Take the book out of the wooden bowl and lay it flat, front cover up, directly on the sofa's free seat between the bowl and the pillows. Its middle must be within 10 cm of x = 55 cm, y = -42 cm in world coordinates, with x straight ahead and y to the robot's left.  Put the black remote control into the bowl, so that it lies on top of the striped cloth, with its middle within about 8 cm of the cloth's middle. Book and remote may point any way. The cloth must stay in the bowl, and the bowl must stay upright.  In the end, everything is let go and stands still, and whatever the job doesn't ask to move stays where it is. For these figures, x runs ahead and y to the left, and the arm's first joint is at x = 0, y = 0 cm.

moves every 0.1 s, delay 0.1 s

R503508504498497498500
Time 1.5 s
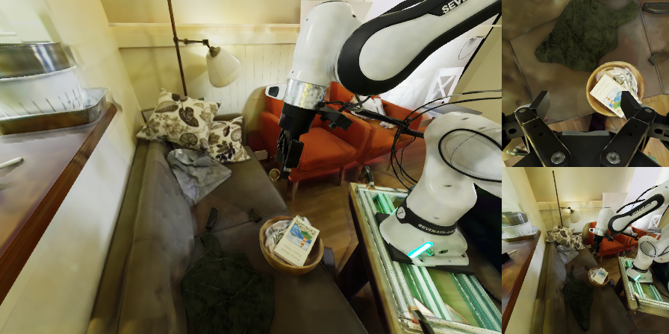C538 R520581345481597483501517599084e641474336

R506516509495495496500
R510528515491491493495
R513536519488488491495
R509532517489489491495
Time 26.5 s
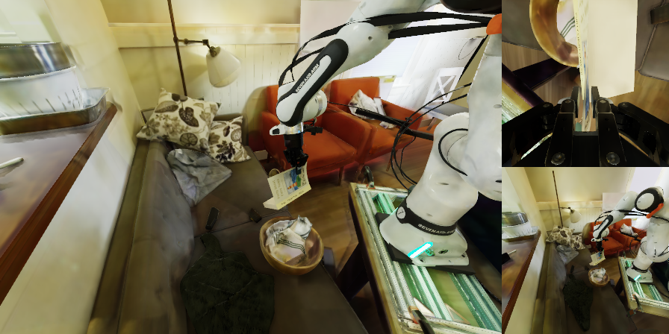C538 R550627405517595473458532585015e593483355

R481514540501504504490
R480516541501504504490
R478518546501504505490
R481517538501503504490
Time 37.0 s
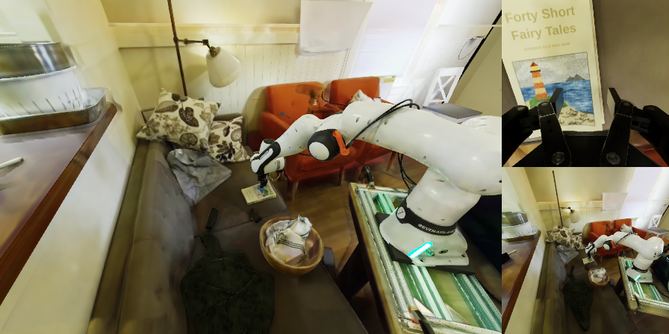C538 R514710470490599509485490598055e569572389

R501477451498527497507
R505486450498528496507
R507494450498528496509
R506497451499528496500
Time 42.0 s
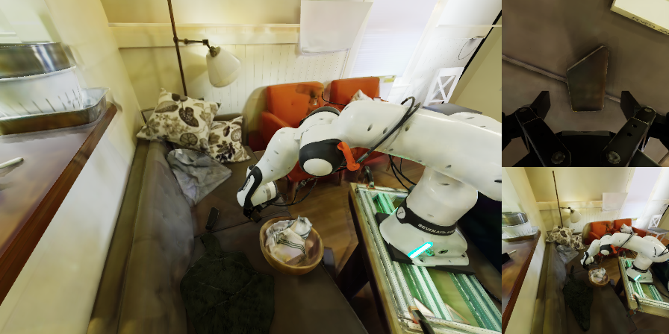C538 R508721417501600500575500566084e551565363

R498513504
R498514503
R499514503
R499512502
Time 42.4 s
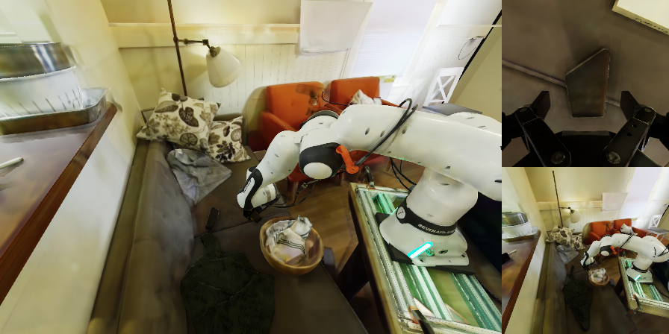C538 R507724417500600500575500566084e551568363

R499509502
R499506502e505506509
R499505503e504504509
R499504502
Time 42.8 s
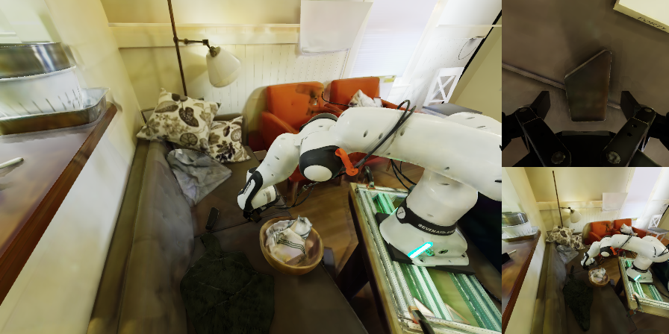C538 R507725418500600500575500566084e552570364

R499503501
hold
hold
hold
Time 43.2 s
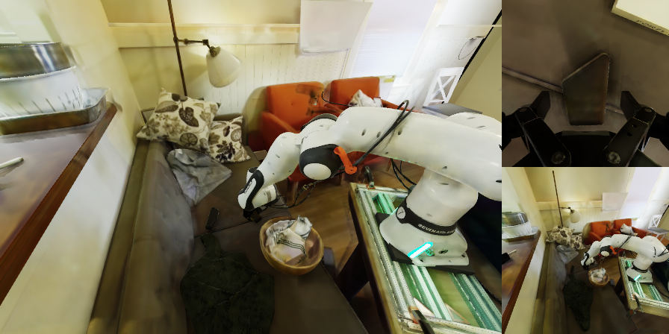C538 R507726418500600499576501566084e553570365

hold
hold
hold
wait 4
R502499500500499500460
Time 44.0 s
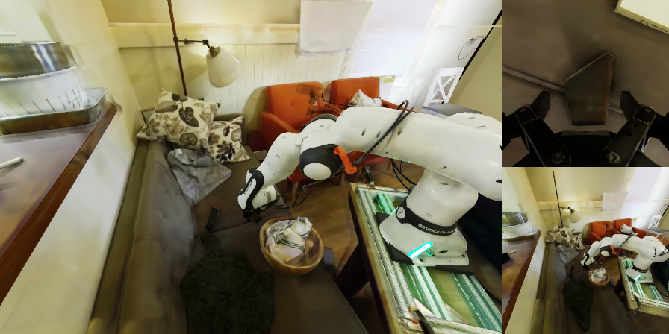C538 R507726418500600499575501566084e553570365

R502499500500499500460
R502499500500499500460
R502499500500499500460
R502499500500499499460
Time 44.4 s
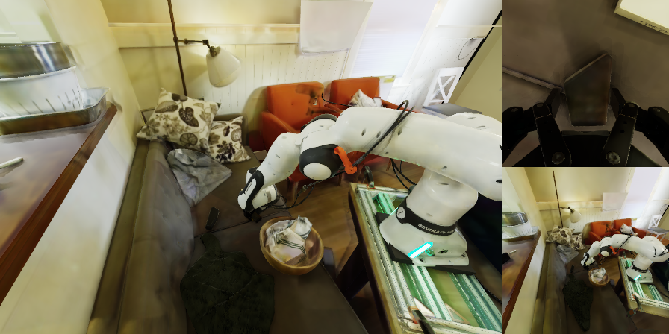C538 R507726418500600500575501566053e553570365

R502499499500499499460
R502499499500500499460
R502499499500500500460
R502499499500500500460
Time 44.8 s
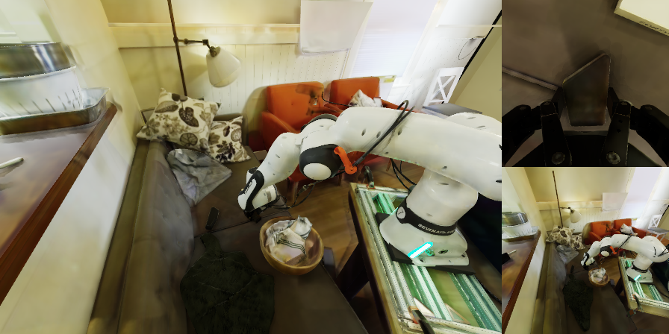C538 R507726418500600500575500566052e553570365

R502499499
R502499499
R502499499
R502499499
R501487499
R500475499
R500453497
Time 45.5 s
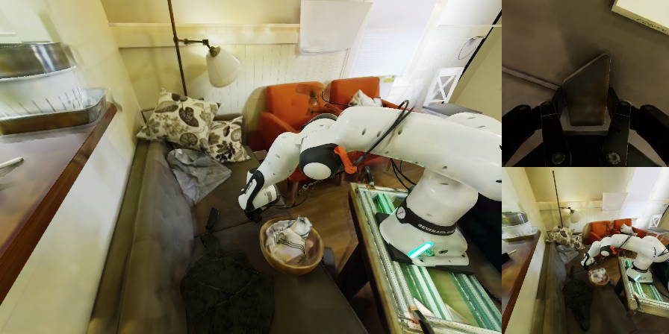C538 R508725418500600500575500566052e552567365

R499434494
R503422486
R509417478
R517418469
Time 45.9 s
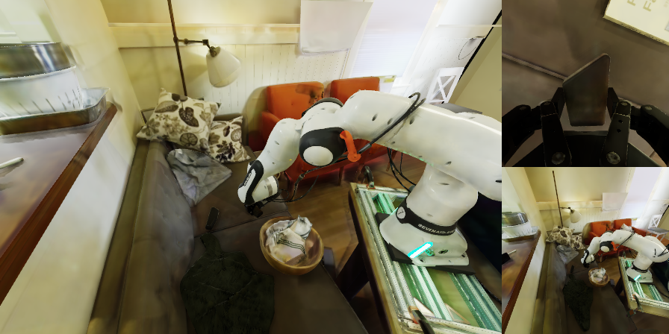C538 R508709418500600501575499567052e551552363

R523420464
R525423462
R525425463
R520436470
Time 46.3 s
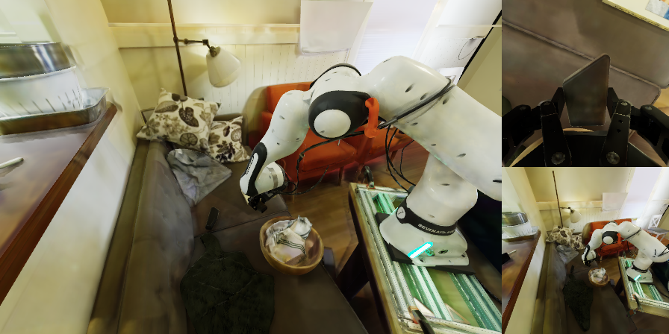C538 R514689408501600500574499567052e552531358

R516447478
R509464488
R503478496
R498487502
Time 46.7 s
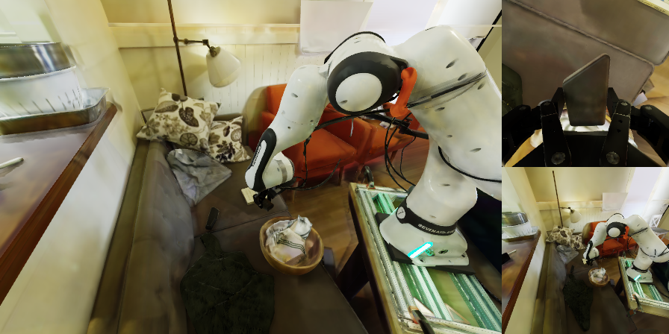C538 R520678401501600499574500567051e556518354

R494492505
R493494505
R493496503
R494498502
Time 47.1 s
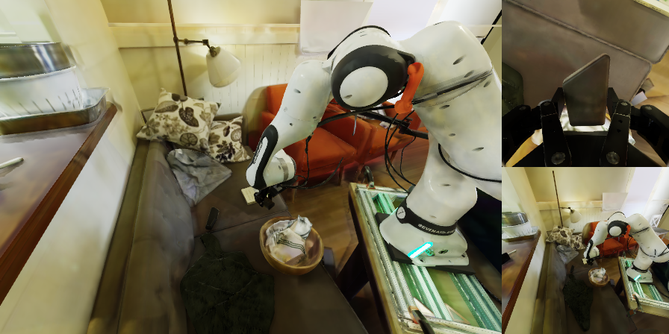C538 R519676402500600500575500566051e556517353

R495499501
R497501501
R498501501
R498501501
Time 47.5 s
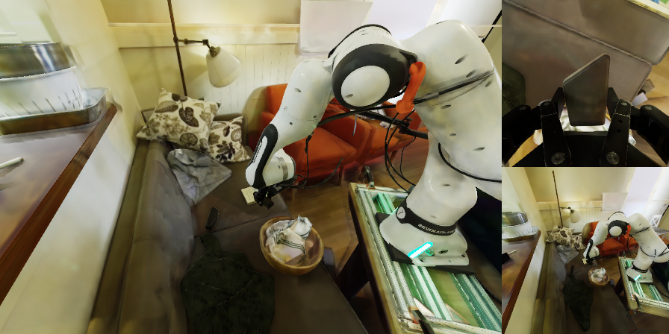C538 R518676402500600500575500566051e556516353

R498502501
R499502501
R500502500
R500502500
R500502500
R500502500
R501502500
R501502500
R508502489
R515501477
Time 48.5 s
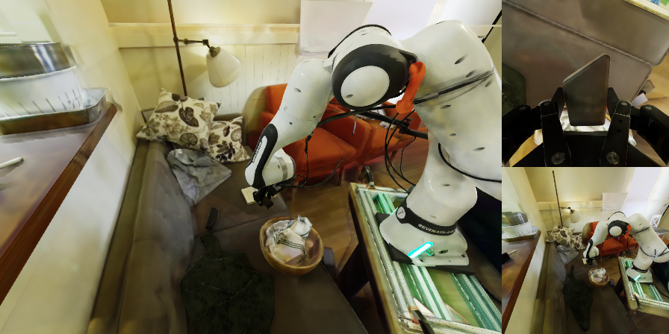C538 R518676402499600500575500566051e556516352

R523499465
R529496458
R532491455
R526487465
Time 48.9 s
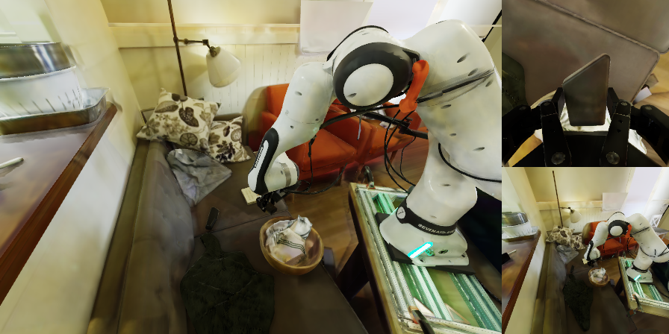C538 R524679392501600498576501566051e557515351

R526484466
R527483466
R530484462
R526484469
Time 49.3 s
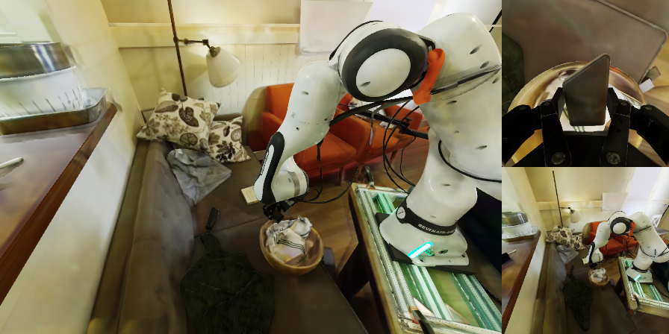C538 R531678381501600499576501566051e558513350

R527485469
R527485469
R530486465
R525486474
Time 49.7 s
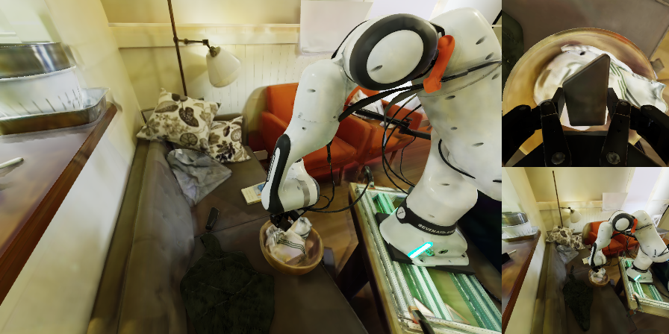C538 R538678371500600498576501565051e560511353

R523497478
R521508480
R518511485
R514522491e497529532
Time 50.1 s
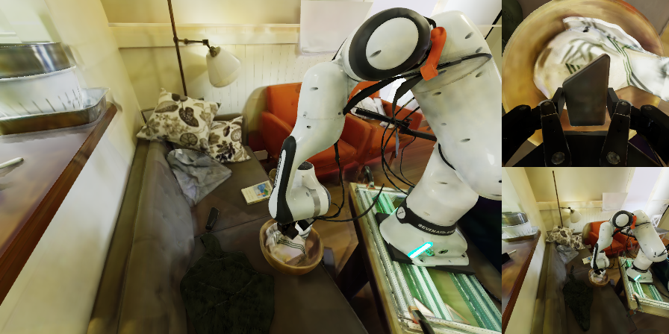C538 R543679363500600498576501565051e561513361

R508526497e494532525
R503527499
R498524499
R494520499
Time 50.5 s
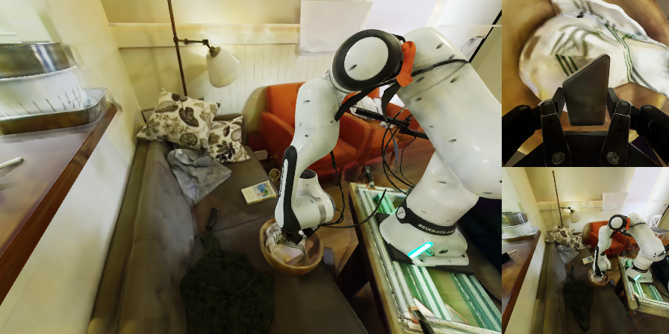C538 R547687362502600498575500567051e560521368

R493516500
R493512500
R493509500
R494508500
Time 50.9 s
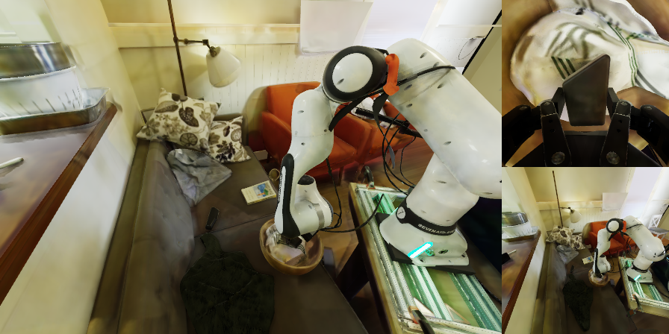C538 R547692362502600498575500567051e558527370

R494507500
R494508500e497509501
R494506500e497507500
R496503501
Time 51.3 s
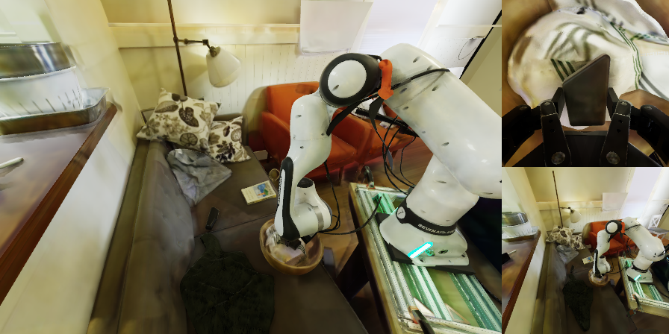C538 R546695362501600498575501566051e558530371

R497500502
R496499502
R496498502
R496498502
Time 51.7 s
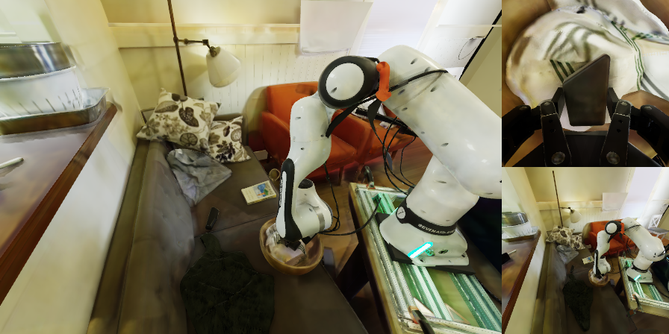C538 R546695362501600498575501566051e558531371

R498498501
hold
R502498499
R502498499
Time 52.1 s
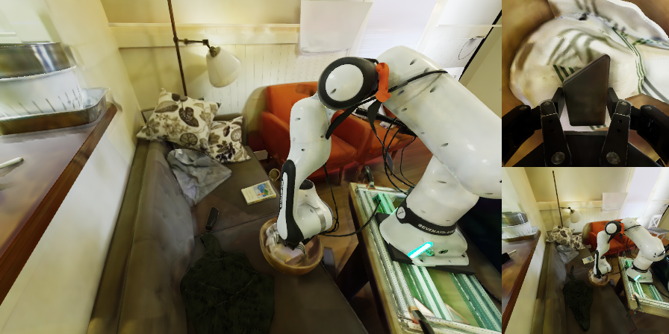C538 R545695362499600500575501566051e557531371

R502498499
R502498500
R501498500
hold
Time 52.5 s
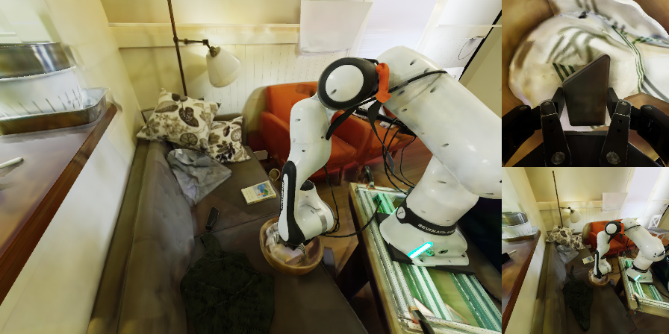C538 R545695362500600500575500566051e557531370

hold
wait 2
R500498500499500500518
R500498500499500500518
R500498500499500500518
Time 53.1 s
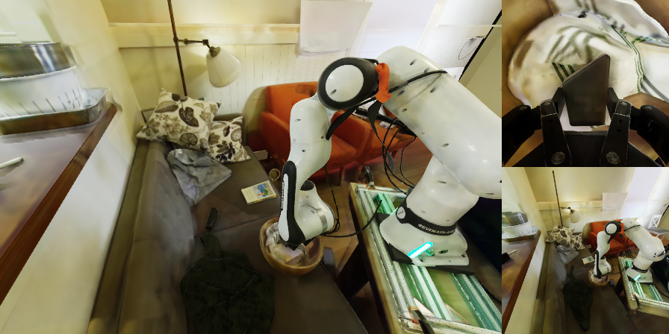C538 R545695362500600500575500566052e557531370

R500499500499500500518
R500499500499500500510
hold
hold
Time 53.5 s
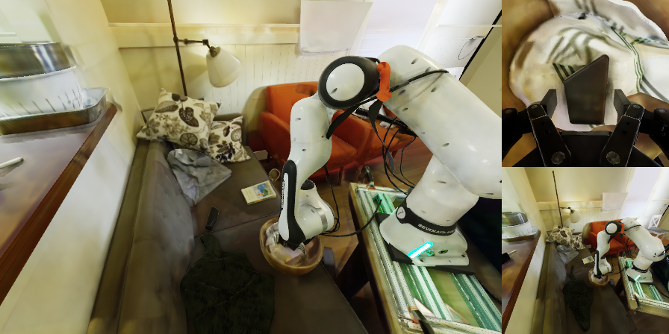C538 R545695362499600500575500566070e557530370

hold
hold
hold
hold
hold
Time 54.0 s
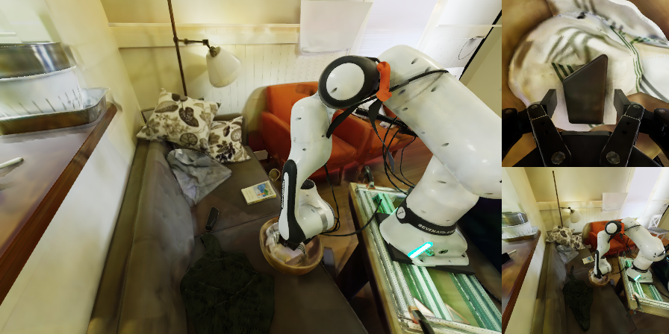C538 R546695362500600500575500566070e558530371

hold
R499489499
R499478500
R499458500
R500442500
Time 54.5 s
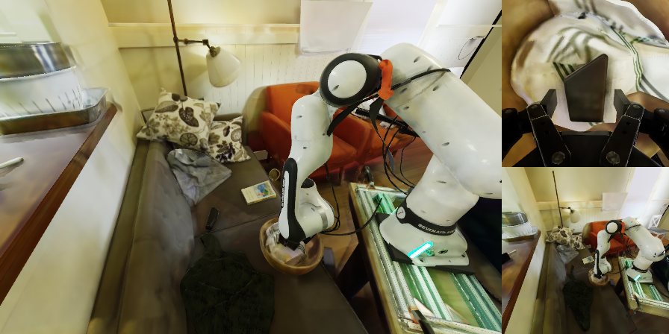C538 R545692363499600499575501566070e559525369

R501428499
R501421498e530413435
R502420497502498499511
R503421497502499500511
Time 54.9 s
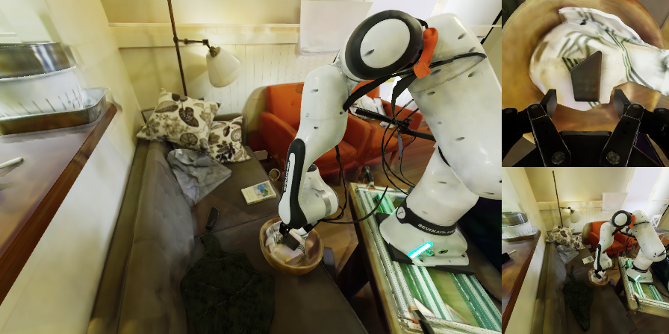C538 R545674364500600498575501566071e565507358

R502433494502500500513
R501446492
R502466494
R502482497
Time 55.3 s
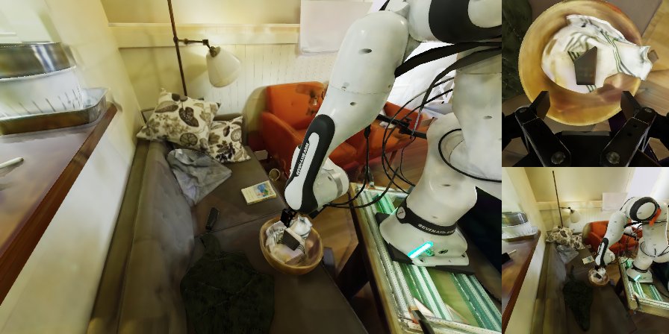C538 R545657362500600499575500567084e574491341

R502493500
R500498502
R498499502
R496499501
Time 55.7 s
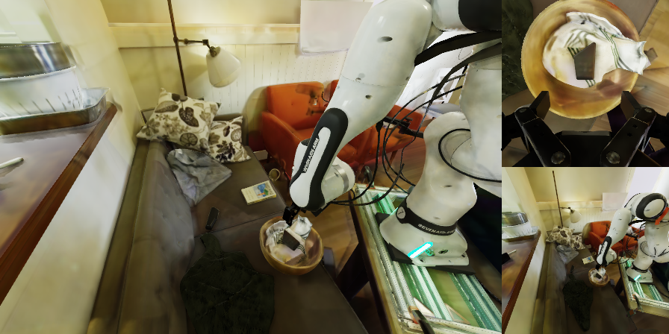C538 R546655362501600499575500566084e578489338

R496499500
R496499500
R497500501
R497500501
